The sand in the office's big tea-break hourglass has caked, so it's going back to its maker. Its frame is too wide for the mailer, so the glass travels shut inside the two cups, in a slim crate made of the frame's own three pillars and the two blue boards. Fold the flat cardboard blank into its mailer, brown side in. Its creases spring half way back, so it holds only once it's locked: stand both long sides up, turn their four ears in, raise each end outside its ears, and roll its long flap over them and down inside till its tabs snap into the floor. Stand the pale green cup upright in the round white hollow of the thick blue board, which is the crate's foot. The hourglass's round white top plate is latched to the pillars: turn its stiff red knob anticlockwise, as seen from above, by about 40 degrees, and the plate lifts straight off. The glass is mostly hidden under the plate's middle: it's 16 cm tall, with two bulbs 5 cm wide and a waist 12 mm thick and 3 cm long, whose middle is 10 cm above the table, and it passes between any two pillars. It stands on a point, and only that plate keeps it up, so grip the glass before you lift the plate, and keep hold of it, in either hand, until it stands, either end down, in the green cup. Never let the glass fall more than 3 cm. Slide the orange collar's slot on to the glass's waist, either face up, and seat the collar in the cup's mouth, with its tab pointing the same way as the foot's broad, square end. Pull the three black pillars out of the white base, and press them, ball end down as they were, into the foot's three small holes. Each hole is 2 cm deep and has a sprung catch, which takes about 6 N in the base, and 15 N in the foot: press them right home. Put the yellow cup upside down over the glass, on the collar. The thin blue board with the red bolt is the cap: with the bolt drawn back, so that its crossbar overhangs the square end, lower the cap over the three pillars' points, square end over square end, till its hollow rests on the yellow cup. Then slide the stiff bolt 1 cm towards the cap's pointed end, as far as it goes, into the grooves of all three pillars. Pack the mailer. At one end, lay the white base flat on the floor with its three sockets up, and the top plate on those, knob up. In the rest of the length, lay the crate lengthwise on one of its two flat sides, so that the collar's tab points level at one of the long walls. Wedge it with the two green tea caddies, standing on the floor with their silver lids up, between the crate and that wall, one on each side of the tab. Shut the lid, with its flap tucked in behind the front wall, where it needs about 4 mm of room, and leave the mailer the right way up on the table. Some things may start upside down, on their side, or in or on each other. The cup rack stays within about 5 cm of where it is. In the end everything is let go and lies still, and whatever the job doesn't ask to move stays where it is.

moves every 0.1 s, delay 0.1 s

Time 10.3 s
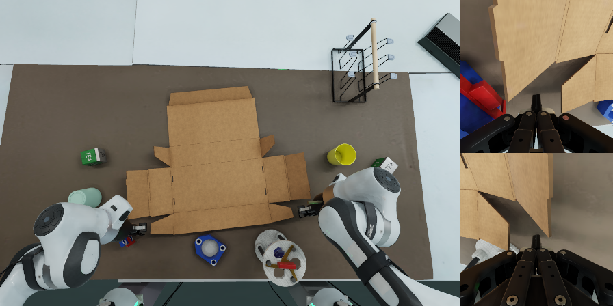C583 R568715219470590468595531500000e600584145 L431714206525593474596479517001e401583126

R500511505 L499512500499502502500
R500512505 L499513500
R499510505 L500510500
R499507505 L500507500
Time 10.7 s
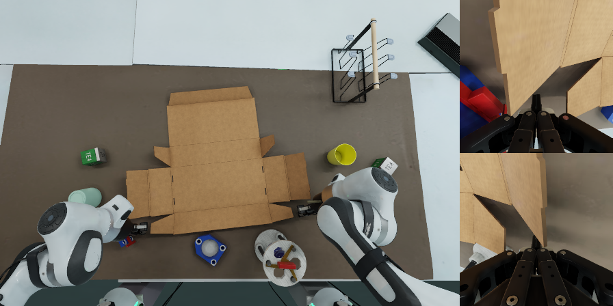C583 R568717219470590468595531500000e600584146 L431717206524594474596480517001e402583128

R499504505 L501504500
R499503505 L501503501
R499502505 L500502501
R499502505 L499502501
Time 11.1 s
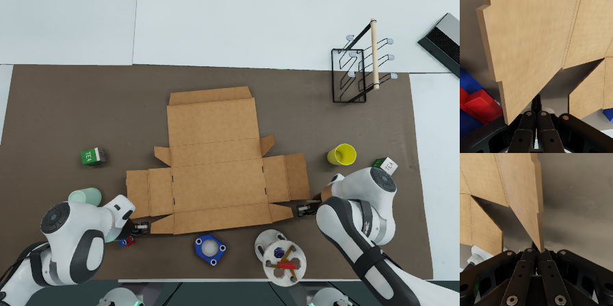C583 R568718219470590468595531500000e600584147 L431718205524593474597480516001e402583129

R499502504 L498501502
R499501504 L498500502
R499500504 L498499502
R499499502 L498498502
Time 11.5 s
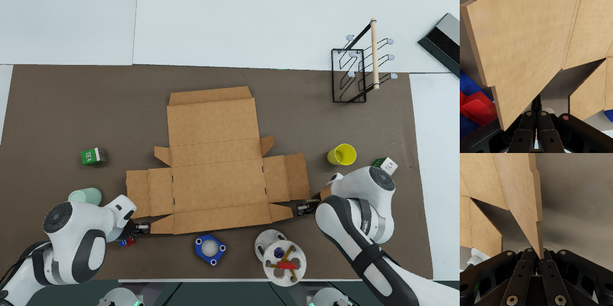C583 R568718220470590468595531500000e600585148 L431718205523594473597480516001e402583130

L499498502
hold
hold
R500499498
